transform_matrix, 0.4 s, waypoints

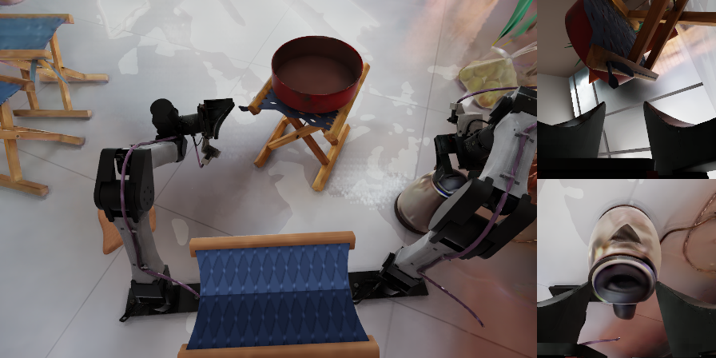R 224 -485 213, 25 0 -97, -1 -100 0, 86. L 475 100 267, 9 -99 4, 57 2 -82, 51. Camera -141 16 850, 52 -2 -85, -6 -100 -2
right matrix: 0.968 -0.008 0.250 0.224 -0.008 -1.000 -0.001 -0.485 0.250 -0.001 -0.968 0.213; gripper: 0.086
left matrix: -0.813 0.574 0.094 0.475 -0.102 0.018 -0.995 0.100 -0.573 -0.818 0.044 0.267; gripper: 0.051

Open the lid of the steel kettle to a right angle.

right matrix: 0.970 -0.006 0.244 0.223 -0.008 -1.000 0.011 -0.484 0.244 -0.012 -0.970 0.209; gripper: 0.066
left matrix: -0.813 0.574 0.093 0.475 -0.102 0.017 -0.995 0.100 -0.573 -0.818 0.044 0.267; gripper: 0.052
